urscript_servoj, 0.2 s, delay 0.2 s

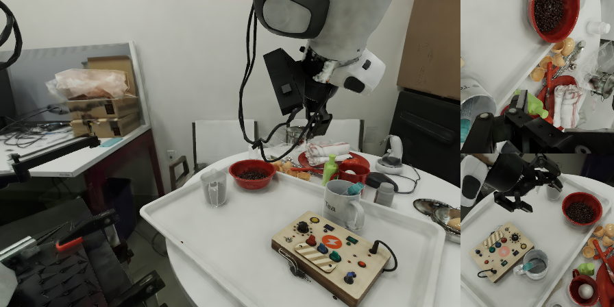R joints 5 25 -22 -118 72 134 -36, 633 -77 269, 40 49 -78, 43 65 63, 88. Camera 147 -369 425, 60 70 -39, 74 -67 -6
servoj([0.0823, 0.4322, -0.3796, -2.0568, 1.2569, 2.3376, -0.6229])
rq_move(0)

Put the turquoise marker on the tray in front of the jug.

servoj([0.0730, 0.7595, -0.4515, -1.8440, 1.4918, 2.4963, -0.8399])
